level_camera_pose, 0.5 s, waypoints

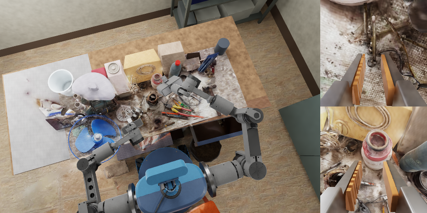R 15 1137 437, -36 79 50, 81 0 58, 20. L -190 1328 191, -10 98 18, 87 0 50, 15. Camera 1348, 0 97 24, 100 0 0
R504784359464579550581500558020 L453832298490598518587500550015

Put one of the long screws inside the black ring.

L452834297489598518586500550014
